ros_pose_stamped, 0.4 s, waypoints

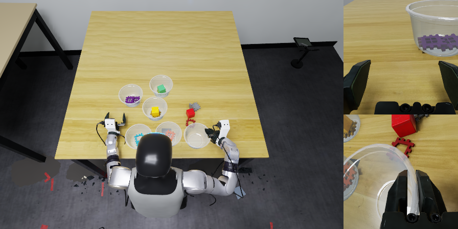R 296 -234 79, 71 48 -51, 30 -87 -39, 10. L 380 276 46, 100 5 -6, 4 -100 -6, 82. Camera -119 -49 1028, 46 1 -89, 4 -100 1
right_pose: {position: {x: 0.2957, y: -0.2341, z: 0.0791}, orientation: {x: -0.869, y: -0.051, z: -0.423, w: 0.252}}
right_gripper: {position: 0.0096}
left_pose: {position: {x: 0.3803, y: 0.2760, z: 0.0456}, orientation: {x: -0.728, y: 0.006, z: -0.685, w: 0.037}}
left_gripper: {position: 0.0818}

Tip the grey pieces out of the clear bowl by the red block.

right_pose: {position: {x: 0.2914, y: -0.2346, z: 0.0751}, orientation: {x: -0.873, y: -0.048, z: -0.415, w: 0.251}}
right_gripper: {position: 0.0044}
left_pose: {position: {x: 0.3803, y: 0.2761, z: 0.0455}, orientation: {x: -0.728, y: 0.006, z: -0.684, w: 0.037}}
